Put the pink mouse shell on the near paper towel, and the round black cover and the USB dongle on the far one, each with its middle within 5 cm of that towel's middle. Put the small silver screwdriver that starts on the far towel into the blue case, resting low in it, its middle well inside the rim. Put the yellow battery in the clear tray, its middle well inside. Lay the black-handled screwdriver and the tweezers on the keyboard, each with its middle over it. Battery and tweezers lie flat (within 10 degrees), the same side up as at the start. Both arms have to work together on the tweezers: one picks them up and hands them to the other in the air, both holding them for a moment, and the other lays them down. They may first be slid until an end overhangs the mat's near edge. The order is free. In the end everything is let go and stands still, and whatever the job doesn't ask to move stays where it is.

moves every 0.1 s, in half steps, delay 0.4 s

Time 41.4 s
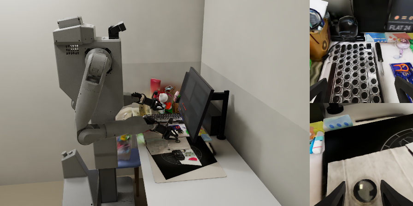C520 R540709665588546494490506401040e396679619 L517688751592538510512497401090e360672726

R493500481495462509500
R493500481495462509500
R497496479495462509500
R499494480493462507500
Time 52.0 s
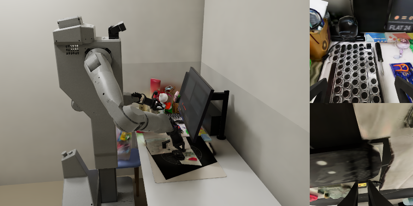C520 R546716630544589509494492600012e466626541 L517688751592538510512497401090e360672726

R487494563
R489496551
R492496539
R494498540
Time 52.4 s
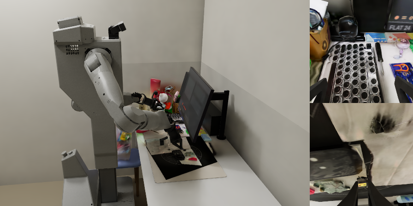C520 R542713637544590508495494600012e467628543 L517688751592538510512497401090e360672726

R491498545
R495496536
R496496526
R499498518
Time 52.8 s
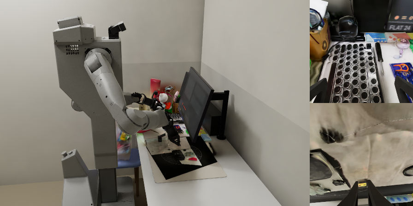C520 R539713646543590509494493600012e469633547 L517688751592538510512497401090e360672726

R500502512
R503508508
R501512506
R501514506
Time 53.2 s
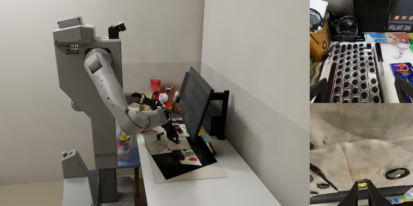C520 R538713651543590510494492600012e471635550 L517688751592538510512497401090e360672726

R501510504
R503504505
R506498503
R506496503
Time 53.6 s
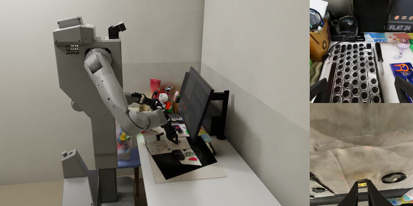C520 R537715652543590509494493600012e471637551 L517688751592538510512497401090e360672726

R506496503
R506496503
R506498503
R504498501
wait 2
R500500500500500500514
R500500500500500500509
R500498500500500500506
hold
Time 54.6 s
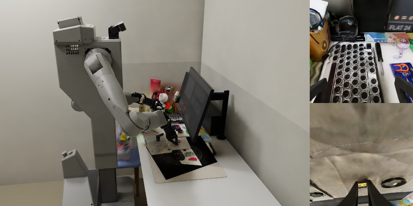C520 R537716652543590509494492600012e471637552 L517688751592538510512497401090e360672726

hold
hold
hold
hold
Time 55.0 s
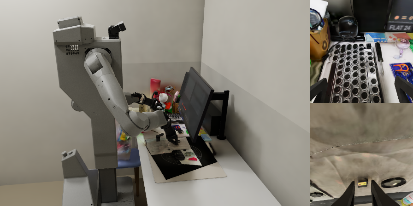C520 R537716652543590509494492600021e471637552 L517688751592538510512497401090e360672726

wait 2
R493478507500498502500
R488454512500496502500
R471454532499490504540
R459468543499488506540
R444484553499486508540
R460492541499490506529
R459492543499490506517
R457488544497488506505
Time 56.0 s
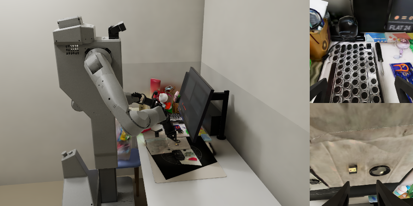C520 R534708656542590510490493599055e472637552 L517688751592538510512497401090e360672726

R446484555497484508500
R459490545501488506500
R463490543499490506500
R456490542497488506500
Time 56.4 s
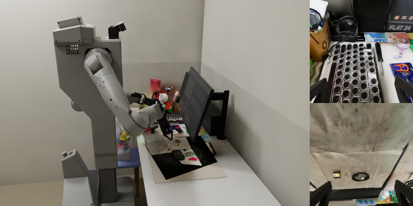C520 R525707664537592511484495599083e474639555 L517688751592538510512497401090e360672726

R443488556497484508500
R457490546501488506500
R461492543499488504500
R457494544495488505500
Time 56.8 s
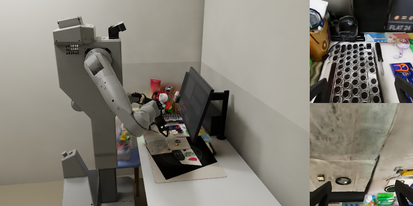C520 R517705671533594511477497597083e476642560 L517688751592538510512497401090e360672726

R443494556495484507500
R459492549501488506500
R461492543499488504500
R458498540495488505500
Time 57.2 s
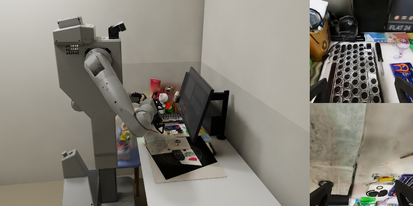C520 R509704679528595511469498595083e478645566 L517688751592538510512497401090e360672726

R443498556495484507500
R459496547499488506500
R464498541497488504500
R458500542495488503500e527506548
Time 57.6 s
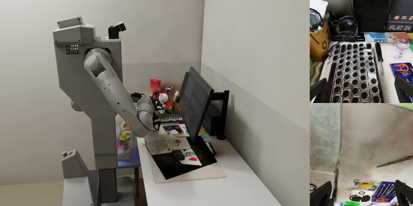C520 R500703687524596511462499592083e480649573 L517688751592538510512497401090e360672726

R448502551495486505500e532506559
R465494545499488504500
R481490536498492502500
R478500525496494501500
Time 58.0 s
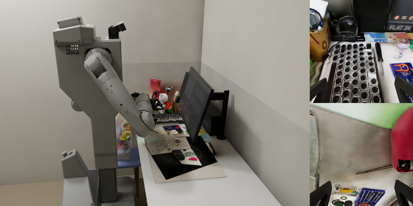C520 R492704695519598510454500589083e483652581 L517688751592538510512497401090e360672726

R472502526497492504500e519498535
R472500526499492504500e522496531
R487496520498494502500
R493496517
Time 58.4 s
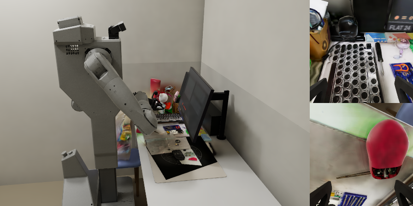C520 R486703702517598509449501586083e487653589 L517688751592538510512497401090e360672726

R488500514498496500500
R484502514
R486502514500496502500
R486500512e512496516
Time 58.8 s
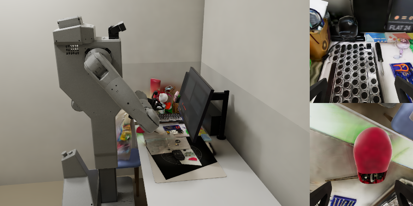C520 R482703706515598509445500583083e489653594 L517688751592538510512497401090e360672726

R489500506e512494512
R497498504
R503496505
hold
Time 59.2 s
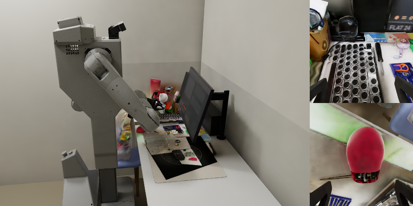C520 R479703708514599509443501582083e489654596 L517688751592538510512497401090e360672726

hold
hold
hold
hold
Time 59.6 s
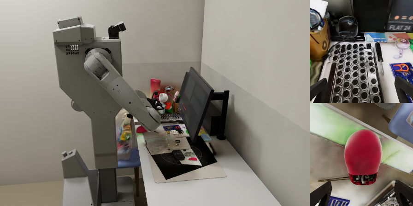C520 R478703709514599509443501582083e490653597 L517688751592538510512497401090e360672726

hold
R502512500
R504522501
R504534501
R502538500
R496536497
R494528497
R496522497
R496520497e476518499
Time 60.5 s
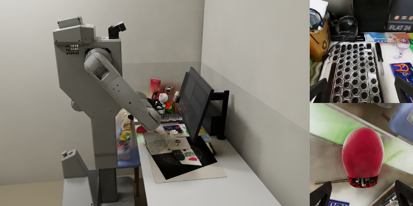C520 R480708709514599509444500583083e490653597 L517688751592538510512497401090e360672726

R496520497e474522498
R490522497
R493522495
R498516498
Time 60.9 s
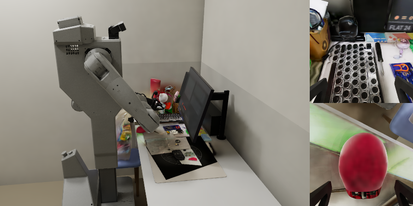C520 R480712709514599509443500582083e488655597 L517688751592538510512497401090e360672726

R498510498
R496506497e488510500
R494504497498498500470e488510500
R494504497498500502470
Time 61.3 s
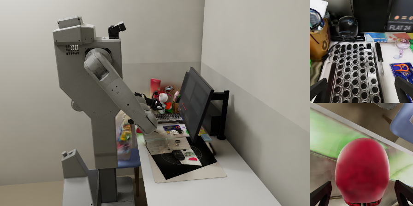C520 R480715709514599509444500583083e485657597 L517688751592538510512497401090e360672726

R496502497498500500483
R498502500500498500495
R498502500500500500495
R498502498500500500495
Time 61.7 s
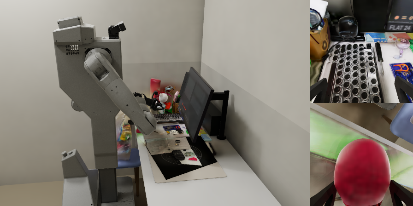C520 R480716709514599509443500582058e484658597 L517688751592538510512497401090e360672726

R498502498500500500505
hold
hold
hold
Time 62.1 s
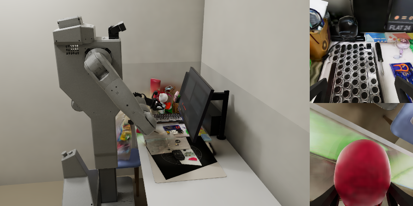C520 R480716709514599509443501582058e484658596 L517688751592538510512497401090e360672726

R501474492500506500500
R504448484500512500500
R515456468500524500500
R527478451500534500500
R527498437498540500500
R522504432498540502500e498478447
R521500440500540502500e505474452
R531494442500540500500
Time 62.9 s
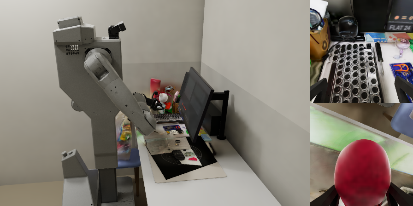C520 R482708705515599508456500590058e484657593 L517688751592538510512497401090e360672726

R541490443501540496500
R531496440498540498500
R521502438498540500500e496474455
R521502440498540502500e502470456
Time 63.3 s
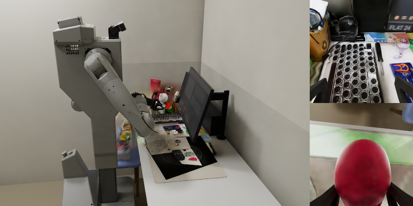C520 R485709693515599503483500599058e481655584 L517688751592538510512497401090e360672726

R531494440500538500500
R541490443501540496500
R531496440500540498500
R519502440498540500500e496470459
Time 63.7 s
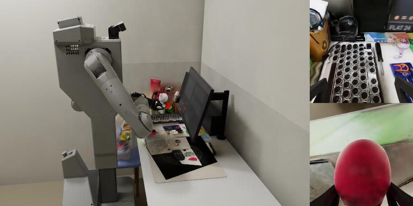C520 R489710683515599498508501600058e479652576 L517688751592538510512497401090e360672726

R517500440498540502500e500466458
R531492442500538500500
R543488443501540496500
R531496440500540498500
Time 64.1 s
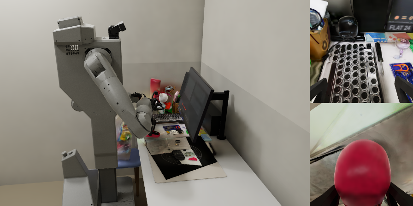C520 R495709671514599493539501592058e477647567 L517688751592538510512497401090e360672726

R517502440500540502500e489470462
R517502440500538502500e491470462
R522496461498524498500
R529498470499520496500
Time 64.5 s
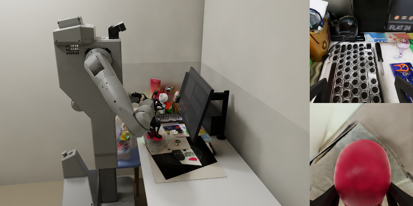C520 R501708662514599491560499580058e476643561 L517688751592538510512497401090e360672726

R518508472500520498500
R516510472500520500500
R510510471498516502500
R504512484500510500500
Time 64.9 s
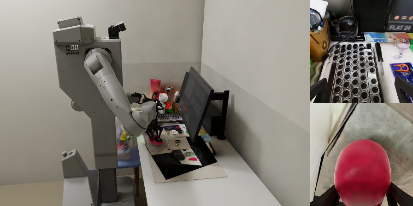C520 R503709652510599487576501564058e473639555 L517688751592538510512497401090e360672726

R503512496
R500516498
R502514498
R504514501
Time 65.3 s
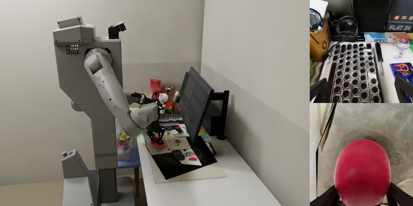C520 R505711649509599487583500556058e471638553 L517688751592538510512497401090e360672726

R502512502
R499508504e489514505
R499502504e491512505
R495504503
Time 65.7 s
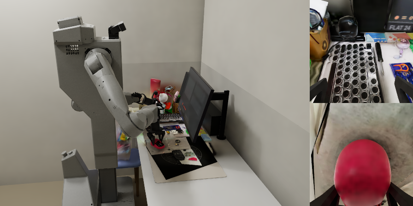C520 R505714647509599486584500555058e470639553 L517688751592538510512497401090e360672726

hold
hold
hold
hold
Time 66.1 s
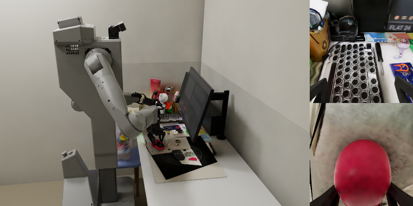C520 R506715648510599487584499555058e469641553 L517688751592538510512497401090e360672726

hold
R500500500500500500525
R500500500500500500525
R500498500500500500516
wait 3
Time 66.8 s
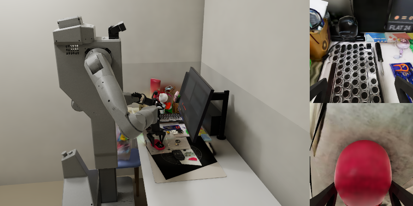C520 R505715648509599487584500555081e469641554 L517688751592538510512497401090e360672726

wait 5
R502464500
R502430500
R508430529507496505500
R518452555513494508500
R508478554511494510500
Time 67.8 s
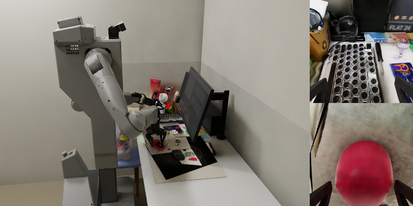C520 R504714648507599486583501555082e470640554 L517688751592538510512497401090e360672726

R499494564510492512460
R500502571512492516460
R505504576514492516460
R507504580516492514470e535516550
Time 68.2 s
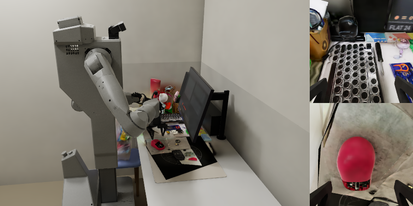C520 R506704654505600491582501557082e473639555 L517688751592538510512497401090e360672726

R505510579514492514486e537512550
R510508574512492514500
R511508578514492514500
R503514577514490516500
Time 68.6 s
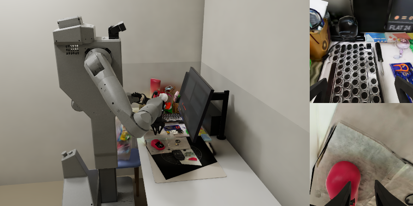C520 R505705669492600501578506562020e478645565 L517688751592538510512497401090e360672726

R502518569512492514500e527512552
R499512546507494509500e526498532
R505506535505496507500
R513502536505496505500
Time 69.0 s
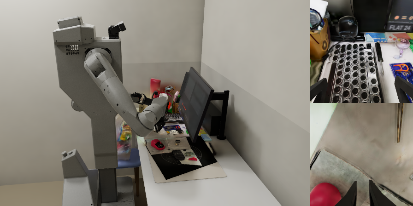C520 R506707682481598508573509568016e483648574 L517688751592538510512497401090e360672726

R507508535505496507500
R499506534505496507500
R498504526505498505500e516496516
R499504520503498505500e516492512
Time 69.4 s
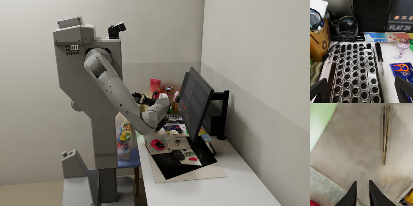C520 R506710689475596511571510570016e485649580 L517688751592538510512497401090e360672726

R506502515
R510500518504498503500
R503500521
R502502516
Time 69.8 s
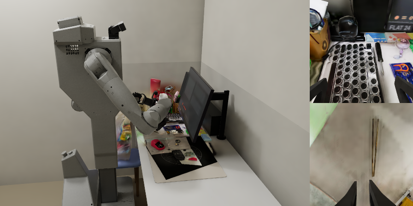C520 R505712695470594514568511572016e487651585 L517688751592538510512497401090e360672726

R499500510
R499500506e508494503
Re508492499
R504498501
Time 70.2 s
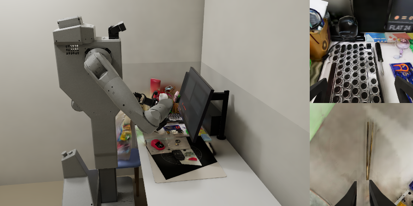C520 R506712697469594515567511573016e489650587 L517688751592538510512497401090e360672726

R506498501
R504498501
hold
hold
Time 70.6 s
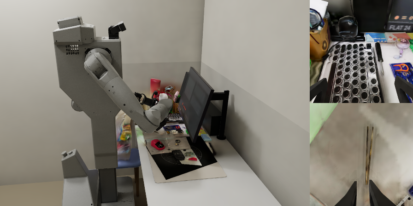C520 R506712698468594515567511574016e489650588 L517688751592538510512497401090e360672726

hold
hold
hold
R497508504502502502500
R497512506
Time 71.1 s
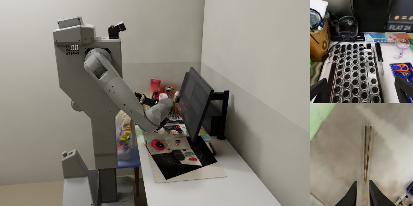C520 R506712698469594515567510574016e490650588 L517688751592538510512497401090e360672726

R493516505500504500500
R489518506500504500500
R487518508500504502500
R489518508500504502500
R491514507
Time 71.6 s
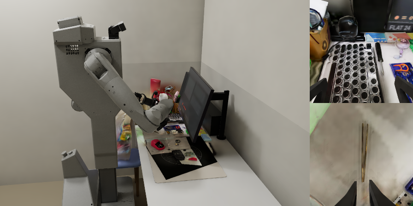C520 R507713699469594516568510572016e489650588 L517688751592538510512497401090e360672726

R491508505
R494504501
R496502501
R494502501
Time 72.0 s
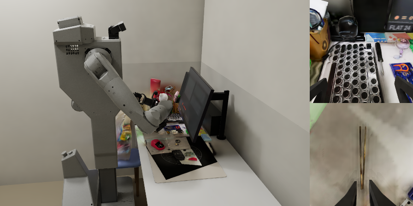C520 R506716700469593517570510571016e488651588 L517688751592538510512497401090e360672726

R496502501
hold
hold
hold
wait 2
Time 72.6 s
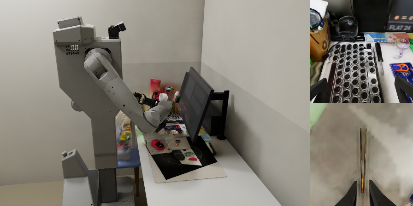C520 R505716700469593517570511571016e488652589 L517688751592538510512497401090e360672726

R498506500
R496510501
R496514501
R498516502
R500510500
R500504500
R500504500
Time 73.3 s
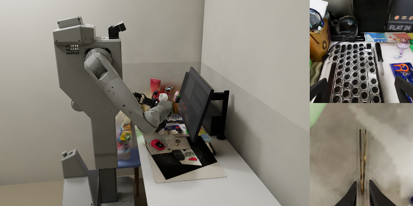C520 R505717700469593517570510570016e487652589 L517688751592538510512497401090e360672726

R500504500
R500504500500500500484
R500504500500500500484
R500504500
R502504500
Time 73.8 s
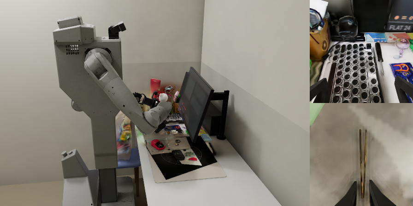C520 R505718700468593517570511570016e487653589 L517688751592538510512497401090e360672726

R502504500
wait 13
R500496500 L492502483500516502460
R502490500 L483506467499532504460
R502484500 L477510462503540507460
R502480500 L473510466505540507474
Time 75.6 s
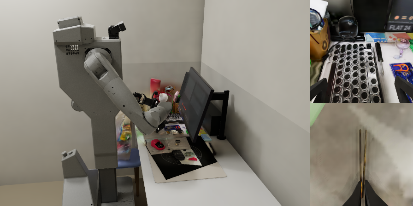C520 R505718700468593517570511570005e487653589 L517688751592538510512497401090e359672728

R502474498 L475508462503540507490
R504470499500502500496 L475508460503540507500
R508466497498504500496 L477508460503540507500
R513464496498506500496 L477508462505540505500
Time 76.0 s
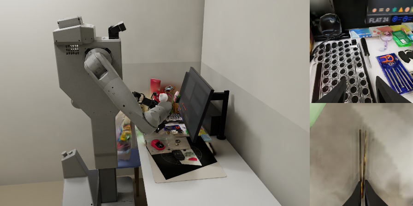C520 R504717701468593517570511571005e487653589 L514689744590541488488497401032e357670740

R517462496500508500496 L477508464505540505500
R518462499500510500496 L477508462505542505500
R517462496500512502496 L483506467506540503500
R514462498500512502496 L483504465506540503500
